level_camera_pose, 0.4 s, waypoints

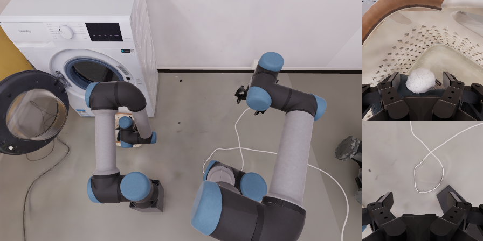R 295 754 483, 1 100 2, 74 0 -67, 85. L -363 1290 664, -3 93 37, 47 34 -82, 68. Camera 1373, -1 87 48, 100 1 0
R574688371501600502574500433085 L409823416497593537547534418068

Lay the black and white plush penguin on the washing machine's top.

L409824417497593537546534418068
